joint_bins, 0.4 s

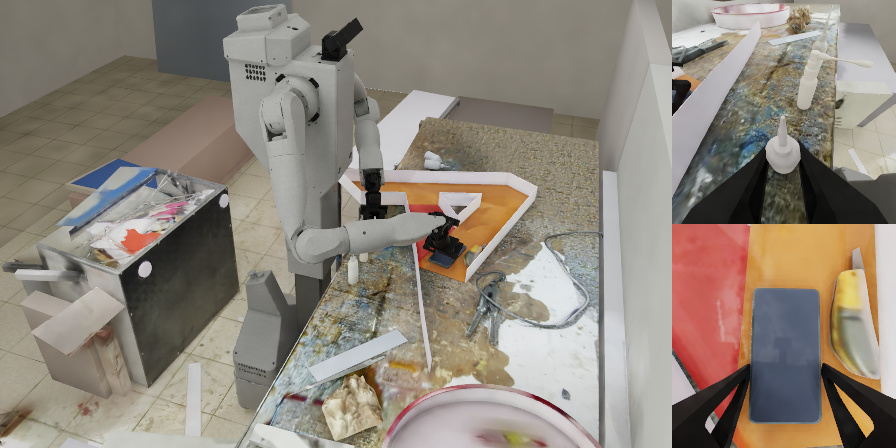R joints -20 -30 41 93 14 -43 59, 538 -50 24, 13 46 -88, 96 -26 1, 82. L joints 6 52 -67 -121 23 13 2, 267 -34 52, 30 -83 -48, -94 -34 0, 33. Torso joints -49. Base. Head 0 54. Camera 741 -1791 1322, -28 78 -56, 94 34 0

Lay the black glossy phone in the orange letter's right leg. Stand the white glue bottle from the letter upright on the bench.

128 128 128 127 129 128 129 130 128 128 128 128 128 128 128 0 128 128 128 128 128 128
